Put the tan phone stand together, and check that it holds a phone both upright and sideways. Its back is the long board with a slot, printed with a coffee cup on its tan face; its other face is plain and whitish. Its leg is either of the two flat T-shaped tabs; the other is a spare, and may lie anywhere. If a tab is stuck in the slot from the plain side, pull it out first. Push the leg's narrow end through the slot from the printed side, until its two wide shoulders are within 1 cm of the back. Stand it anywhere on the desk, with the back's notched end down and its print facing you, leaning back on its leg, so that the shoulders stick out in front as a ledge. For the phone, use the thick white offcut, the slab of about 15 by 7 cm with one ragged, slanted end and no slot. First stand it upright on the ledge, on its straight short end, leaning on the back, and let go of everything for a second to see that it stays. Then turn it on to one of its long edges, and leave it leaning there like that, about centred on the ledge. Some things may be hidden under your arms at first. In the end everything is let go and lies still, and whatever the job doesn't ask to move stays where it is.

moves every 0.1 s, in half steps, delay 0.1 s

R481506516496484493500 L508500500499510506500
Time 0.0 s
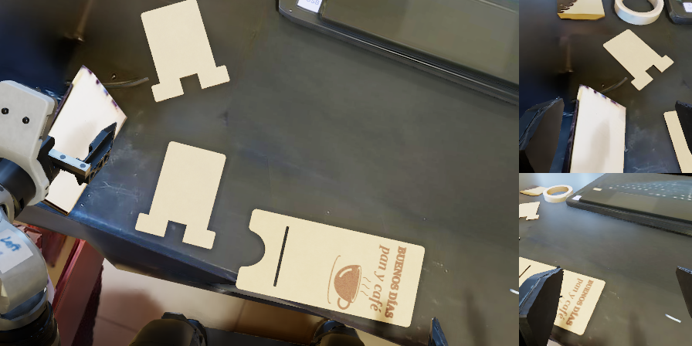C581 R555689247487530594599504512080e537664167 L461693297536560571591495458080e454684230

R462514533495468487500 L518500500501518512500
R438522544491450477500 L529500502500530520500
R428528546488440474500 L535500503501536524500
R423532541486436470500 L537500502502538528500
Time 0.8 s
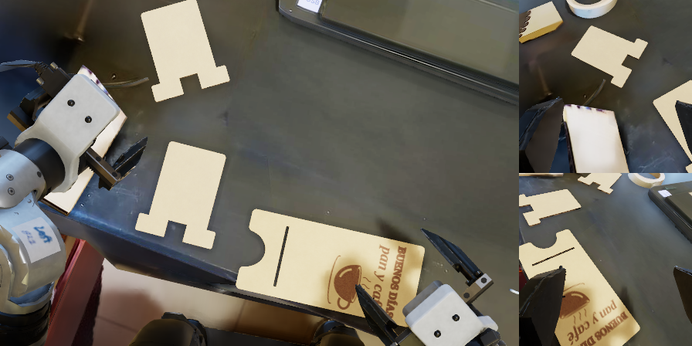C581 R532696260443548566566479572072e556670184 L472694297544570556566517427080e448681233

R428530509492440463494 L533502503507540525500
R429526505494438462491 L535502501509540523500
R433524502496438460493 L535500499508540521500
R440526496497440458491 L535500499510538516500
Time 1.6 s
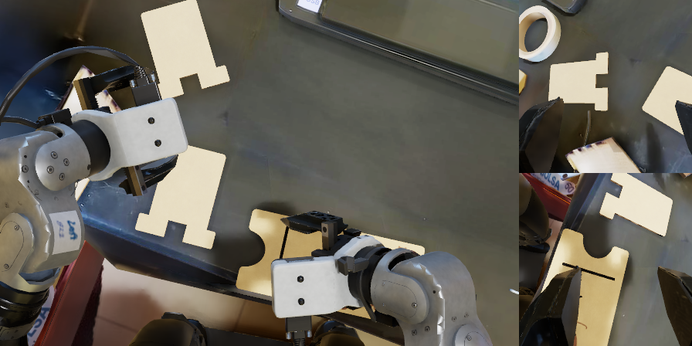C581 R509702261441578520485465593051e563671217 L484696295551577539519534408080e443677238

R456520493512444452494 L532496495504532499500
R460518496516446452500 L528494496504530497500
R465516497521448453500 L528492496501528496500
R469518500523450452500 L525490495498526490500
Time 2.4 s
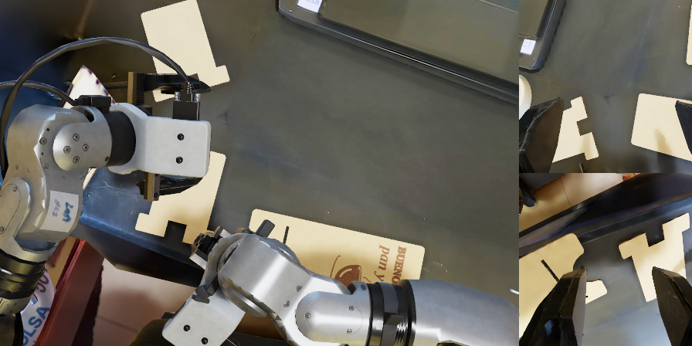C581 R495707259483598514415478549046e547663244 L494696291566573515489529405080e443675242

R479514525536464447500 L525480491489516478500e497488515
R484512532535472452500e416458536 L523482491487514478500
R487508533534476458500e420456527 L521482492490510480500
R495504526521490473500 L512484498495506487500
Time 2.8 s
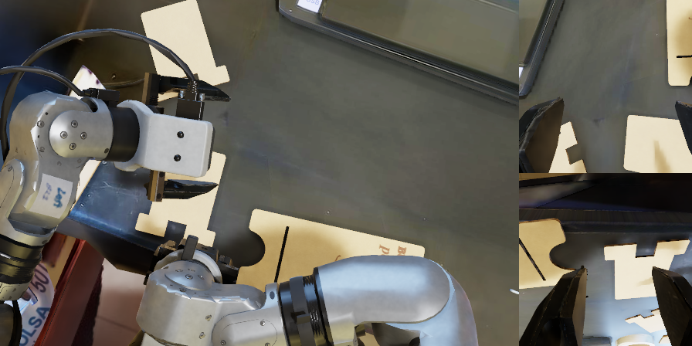C581 R490709263506594533403497525046e534659250 L498695288575567503484523404080e443674244

R501504514508500488500 L505484503500502492500
R503496514 L500486508
R499492513 L500484510
R497490513 L500486510
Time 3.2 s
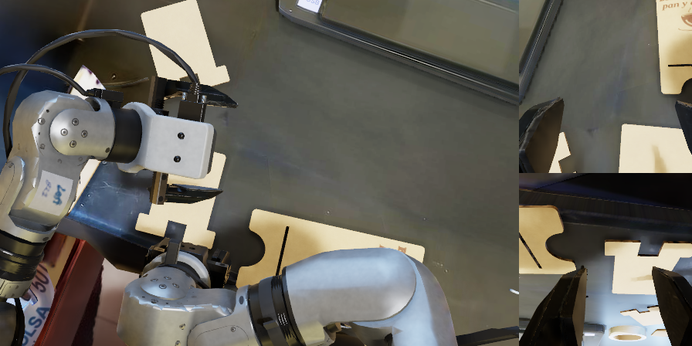C581 R491711263510593534403502524046e529657251 L499695287576565501482522404080e444674244

R497490513 L500486510
R496492511 L500490508
R497494507 L501494504
R497496505 L500496502
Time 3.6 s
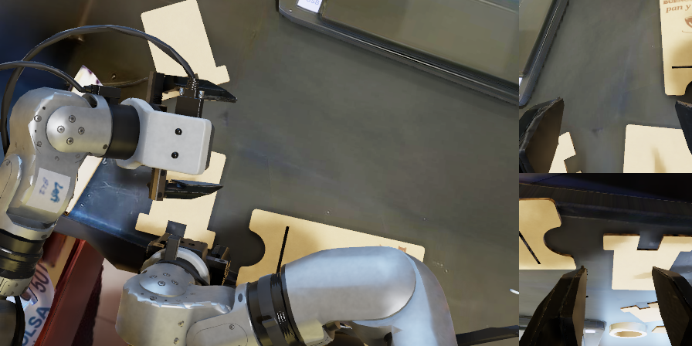C581 R491710265510593536403501525046e529656251 L499694288577564502483523404080e444674244

R498498500
hold
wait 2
R500518502
R499532506500498502500
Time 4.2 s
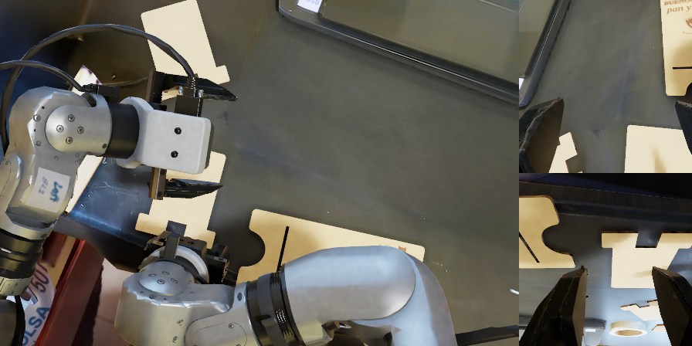C581 R490710265510593536403501525046e529656251 L499693288577564502483523404080e444674244

R502538508
R503534505498496500500e494498501
R503528504e492494502
R504526501
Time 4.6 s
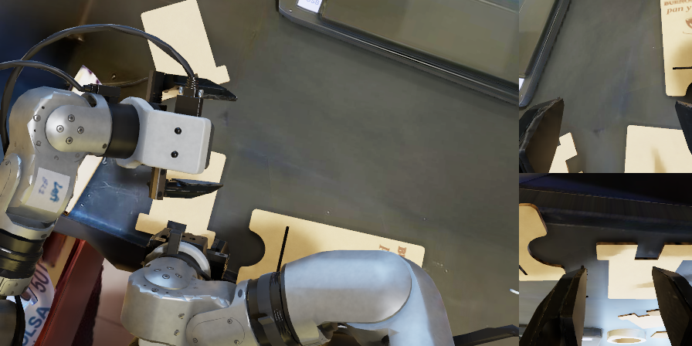C581 R490715266508593536403500523046e529657251 L499693288577564502484523404080e444674244

R504524501
R504518501
R504518501
R504520499
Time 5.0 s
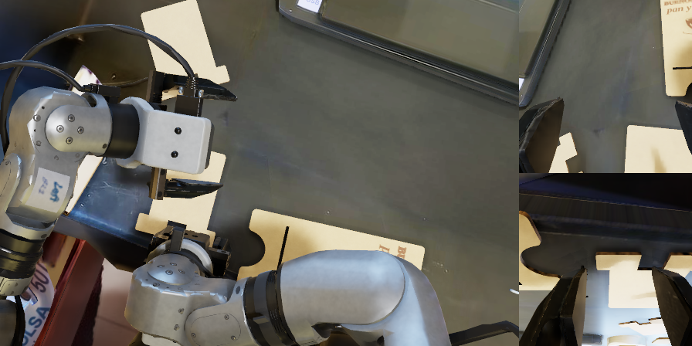C581 R490718267508593536403500524045e528657250 L499693288577564502484523404080e444674244

R504518499
R504512497e494496501
R504508497e494494501
R504506497500500498460
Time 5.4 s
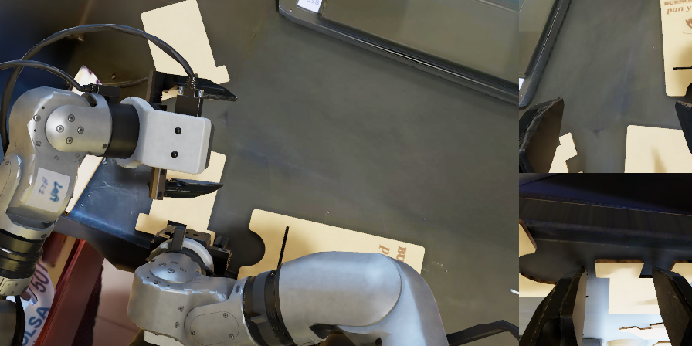C581 R490719267508593536403500524045e527658250 L499693288577564502484523404080e444674244

R504506497498500498460
R501506496498498498469
R501506496498498498469
R504506497500500498469
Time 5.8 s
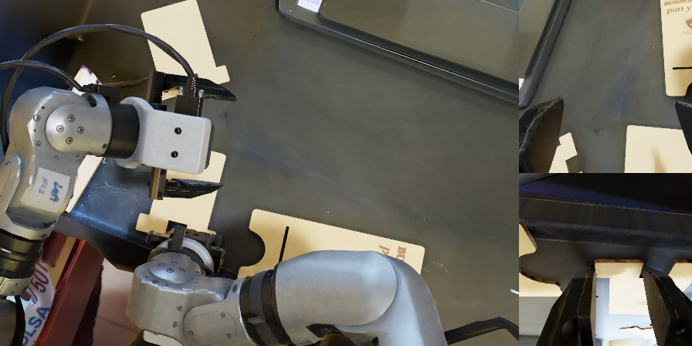C581 R490719267509593536403500524032e527657250 L499693288577564502484523404080e444674244

R504506497
R504506497
R503506495
R503506495
R503506495
R503506495
R503506495
R503506495
R503492493
R502480491
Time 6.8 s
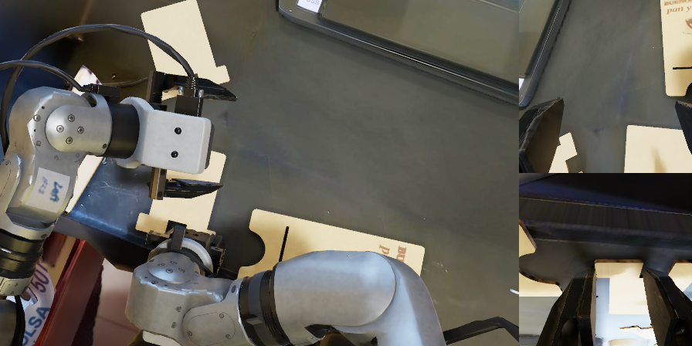C581 R490719267509593536403500524032e528656251 L499693288577564502484523404080e444674244

R516458487492500502490
R532444487485506505490 L498500502
R565434478471514508490 L496502503498498502500
R582430471460520513490e605440513 L493504504496496503500e487488505
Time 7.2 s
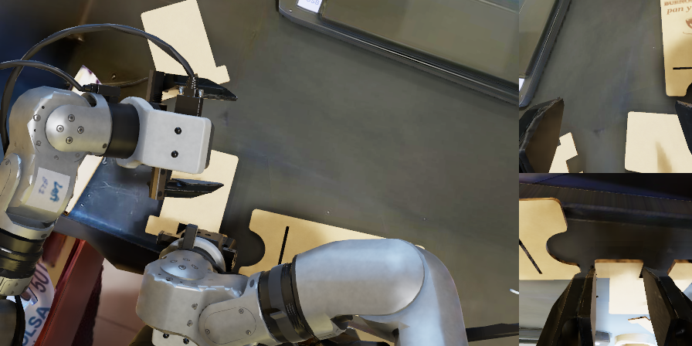C581 R497711265509596528404501528032e536651252 L499693288577564502483523404080e443674245

R586432474455528522490e620440495 L490510502495496505488e484486503
R580438473455534528490 L491512498495498503488
R559444490461540539490 L494518493493498504483
R538446506467542546490 L489522494493498506488
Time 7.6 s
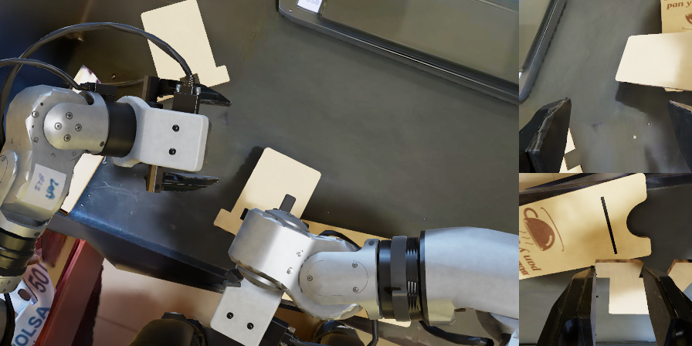C581 R515701262500600501414500551032e556643250 L497694288575566502484521403064e442672245

R514442530479538557490 L489530486491498508484
R501436545487538564490 L490532482491498508489
R489432553498532570490 L495534475491500506486
R479428557505528574490 L498532472491502506490
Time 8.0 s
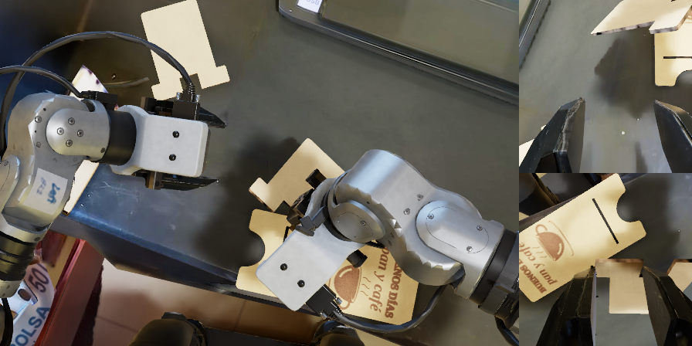C581 R517693268465594494433479571032e568642241 L496699285573568498484515402044e441673243

R473424557512520577490 L503530467491504504494
R468420554518516576490 L507530464488504502500
R467416548522512577490 L510530461488504502500e494502489
R466414544526510576490 L512528461486504503500e496502491
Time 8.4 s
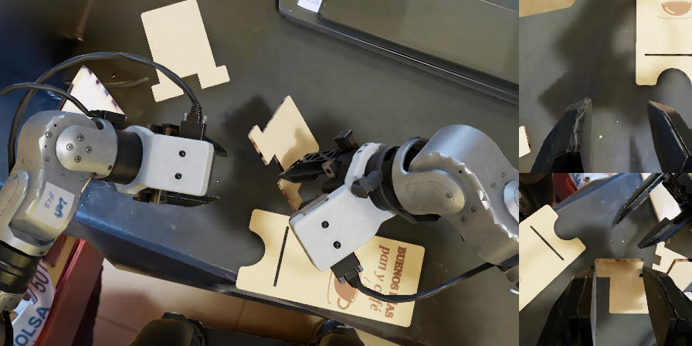C581 R512683276428569506457449575032e571646236 L497703280572569493481509402039e441674241

R467414540528510576490 L518526457486506503500
R469412535528510576490 L522526459484506503500
R478418529526510566490 L521524465487506505500
R483426524524508558490 L520524469489504504500
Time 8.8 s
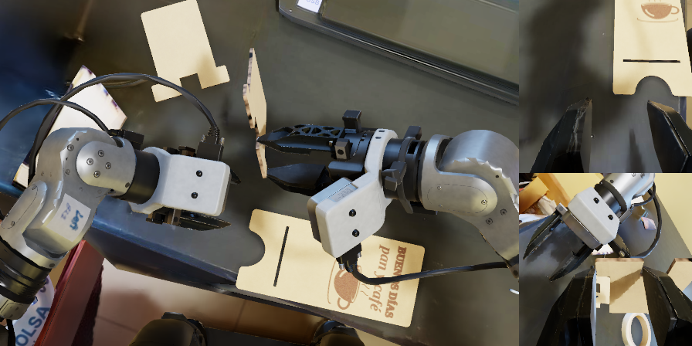C581 R505671282407531518489427567032e570653234 L501707273571569484478500403039e442675241

R493450516516506536490e487528497 L510516481495502503500
R502472508508504517490 L504508491
R507486505505502503490 L499506496
R505492503 L500506498
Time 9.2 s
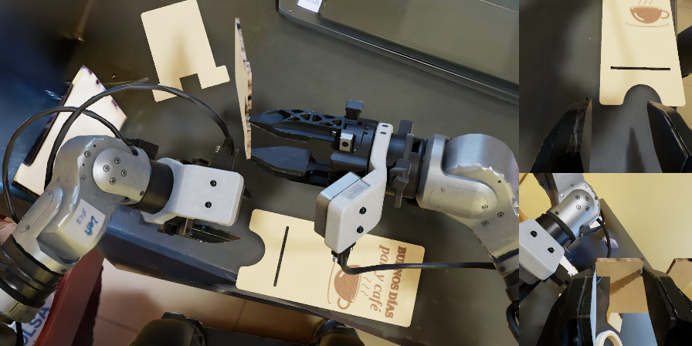C581 R503665283404515522503423563032e568657234 L502708271570569482477498403039e443676241

R502494502 L500506498
R502492502 L500506498
R502494502 L500506498
R502496500 L500504498
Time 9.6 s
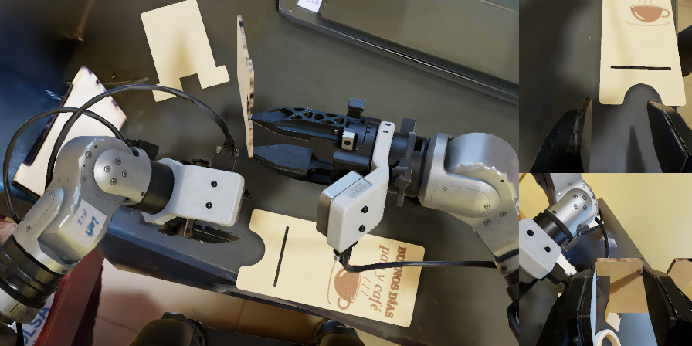C581 R504665284404515522503422563032e568657234 L502709271570569482477498403039e443676240

R500496500
hold
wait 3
L506516501
L513528503
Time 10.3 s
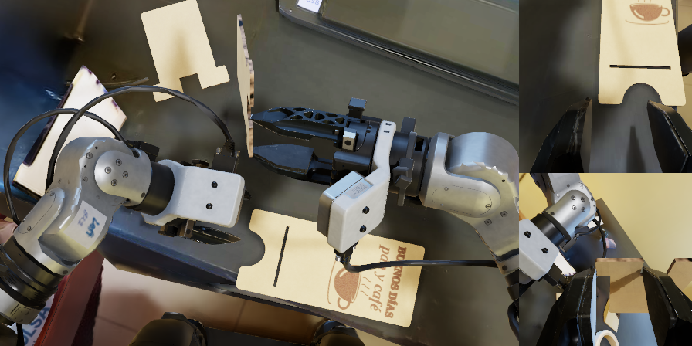C581 R504665284404515522502422562032e568657234 L502710271570569482477497403039e443676240

L513532505
L511526506
L509520506
L509516504
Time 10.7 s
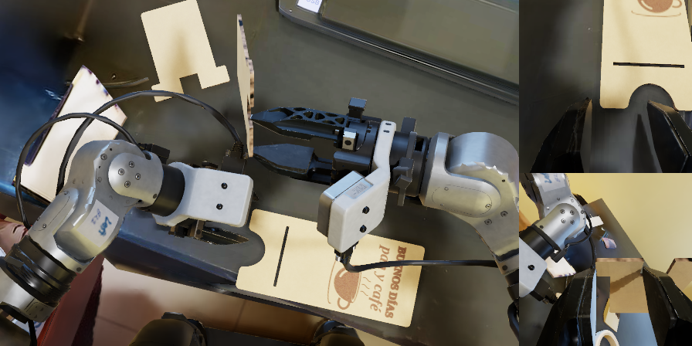C581 R504665284404515522502422562032e568657234 L504715271570569481477497403039e445677240

L509514504
L507508503
L507508503
L507510503
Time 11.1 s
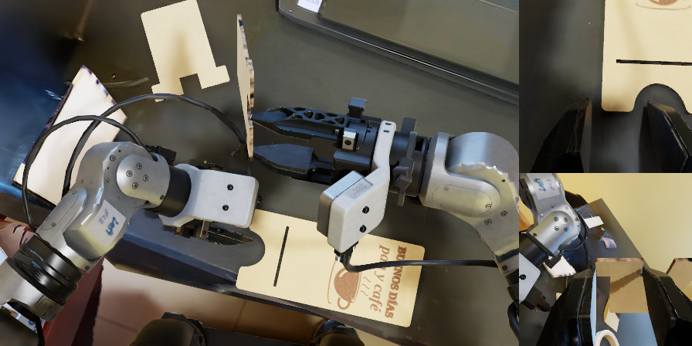C581 R504665284404515522502422562032e568657234 L505718271569570482478497403039e447678241

L507508503
L504504501
L502504500
L500504500500500502462
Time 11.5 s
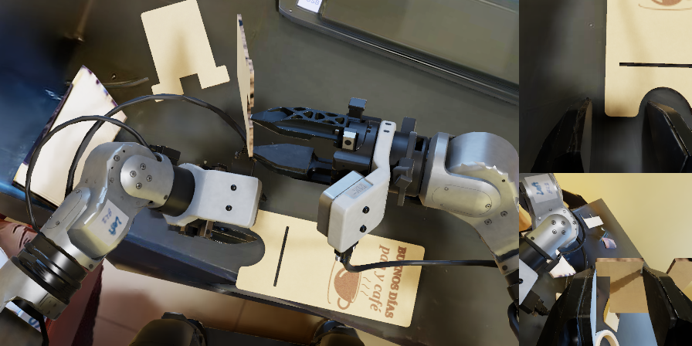C581 R504665284404515522502422562032e568657234 L506718272570569482477498403039e448678241

L500504500500500502462
L497504496498500502477
L497504496498500502478
L497502496498500502478
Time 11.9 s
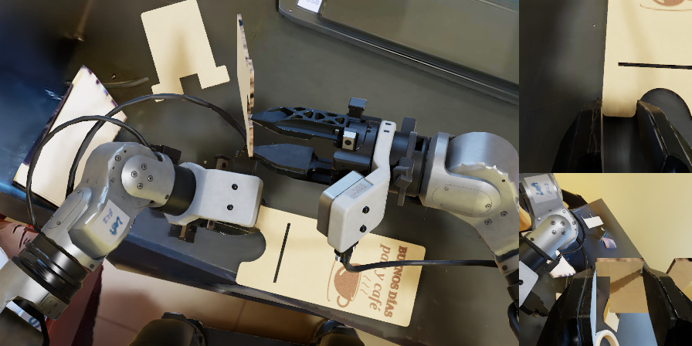C581 R504665284404515522502422562032e568657234 L507718272570569483477499403023e448678241

L498502498500500502478
hold
hold
hold
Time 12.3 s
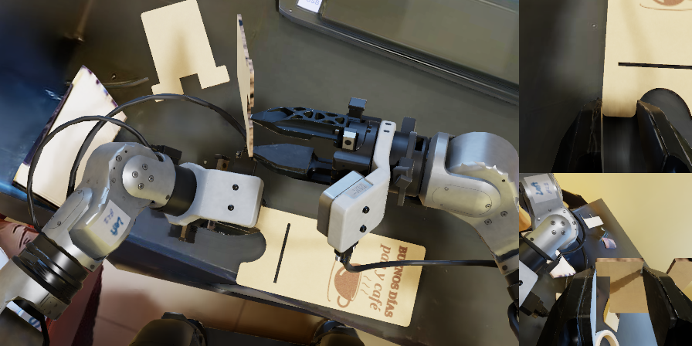C581 R504665284404515522502422562032e568657234 L507718272570570483477499403023e447678241

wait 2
L494492499
L490482500
R502500498 L478464511504498497490
L474446524511496492490
R501504494498502502490 L466428550523492485490
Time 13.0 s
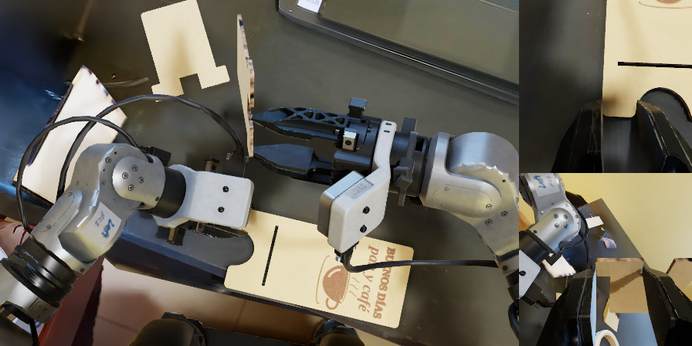C581 R504664283404515522502422562032e568657234 L501716272568572484479499402023e444677240

R502506489 L461418569535488480490
R501510485496502503490 L462416592545486482490
R501510484496500501490 L467416605552484485490
R499514484494502501490 L475416616555482490490
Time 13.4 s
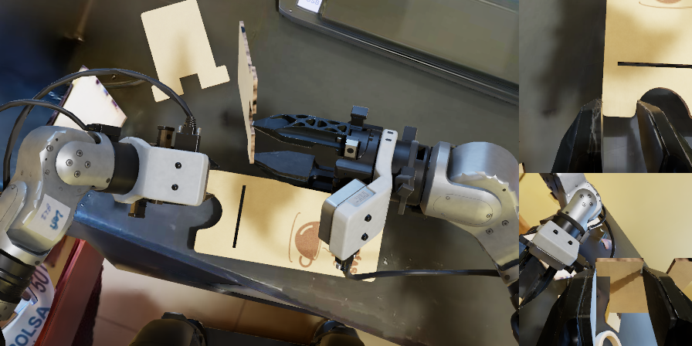C581 R504665282404513523505423563032e569657232 L493706285572569504486520403023e439673240

R500514482494502501490 L481416623558480494490
R498516482494502501490 L495408613556486494490
R499516484494502501490 L507400601556490494490
R499524494 L521400571548498494490
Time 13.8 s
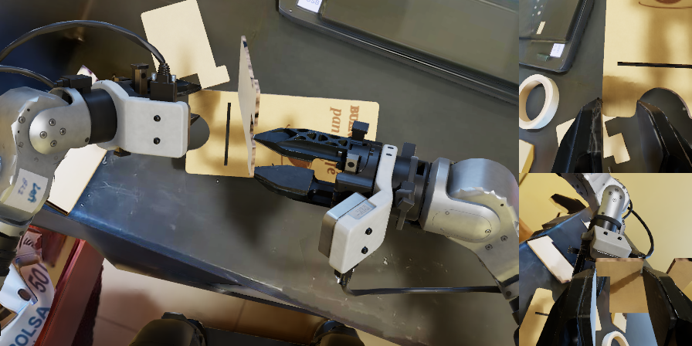C581 R504666279404511524508425566032e570658230 L492693303571563531495549413023e439671245

R500530502 L531406549541504491490
R502534510 L526432525527506492490
R503534514 L517456515517504492490
R502526508 L510472508509502494490
